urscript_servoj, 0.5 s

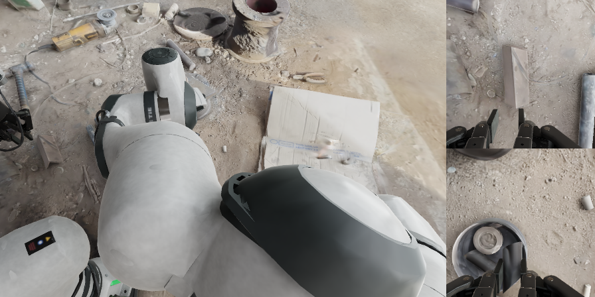R joints -70 -48 113 -120 58 126 30, 392 105 86, 0 1 -100, -36 -93 -1, 24. L joints 35 2 -2 -144 0 146 2, 390 557 135, 0 0 -100, 50 -87 0, 29. Camera -1 3 759, 49 -5 -87, -3 -100 4
servoj([-1.2243, -0.8365, 1.9726, -2.0900, 1.0138, 2.1927, 0.5172]) # right
rq_move(186) # right
servoj([0.6073, 0.0313, -0.0311, -2.5122, 0.0046, 2.5400, 0.0415]) # left
rq_move(171) # left

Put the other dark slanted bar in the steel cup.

servoj([-1.2306, -0.8787, 1.9775, -2.0397, 1.0222, 2.1598, 0.5360]) # right
rq_move(255) # right
